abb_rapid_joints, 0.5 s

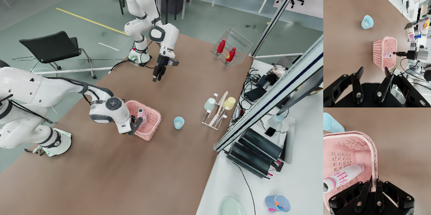R joints 9 4 26 -135 5 142 32, 413 -216 158, 0 9 -100, 0 -100 -9, 14. L joints -22 -7 -13 -135 -54 139 4, 410 132 291, 0 -63 -78, 1 -78 63, 74. Camera 785 -458 1060, -26 46 -85, 87 50 0
T_ROB_R: MoveAbsJ [8.9,4.5,26.1,-135.1,4.9,142.2,31.6], vmax, fine, tool0;
T_ROB_R: g_MoveTo 14.2;
T_ROB_L: MoveAbsJ [-22.4,-7.0,-13.2,-135.2,-54.5,139.3,3.9], vmax, fine, tool0;
T_ROB_L: g_MoveTo 74.3;

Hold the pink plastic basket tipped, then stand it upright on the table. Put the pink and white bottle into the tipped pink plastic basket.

T_ROB_R: MoveAbsJ [9.0,4.1,26.1,-135.3,5.4,142.1,31.3], vmax, fine, tool0;
T_ROB_R: g_MoveTo 56.2;
T_ROB_L: g_MoveTo 74.1;
